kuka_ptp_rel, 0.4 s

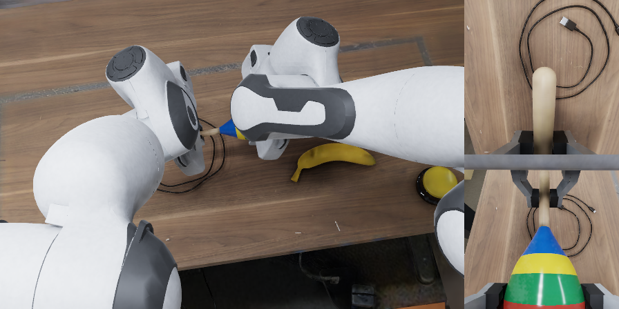R joints -24 15 42 -131 16 147 -41, 517 -54 193, 1 33 -94, 100 -1 0, 58. L joints -16 14 -2 -129 -33 145 -36, 519 49 173, 0 -33 -94, 100 -1 0, 13. Camera 27 65 1136, 41 -7 -91, -17 -99 0

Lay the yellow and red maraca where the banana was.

R: PTP_REL {A1 0.86, A2 -0.10, A3 -0.93, A4 0.14, A5 0.43, A6 -0.12, A7 -0.38}
R: GRIP(51.8)
L: PTP_REL {A1 -0.03, A2 0.04, A3 0.04, A4 0.13, A5 -0.12, A6 -0.07, A7 0.05}
L: GRIP(8.0)
